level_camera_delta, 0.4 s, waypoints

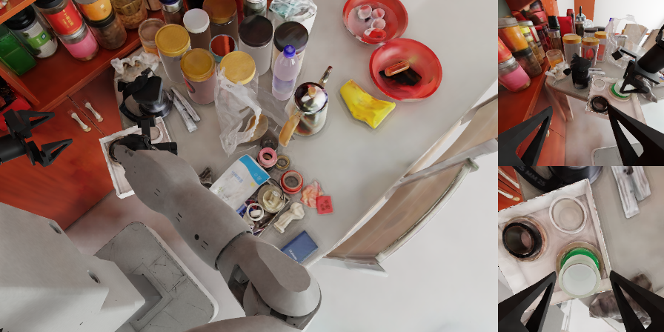R -245 984 330, -2 97 25, 100 -1 10, 84. L -472 886 379, 74 37 56, 60 0 -80, 89. Camera 1040, 0 95 30, 100 0 0

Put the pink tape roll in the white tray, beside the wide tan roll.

R512461500500501500501 L500500500500500501500
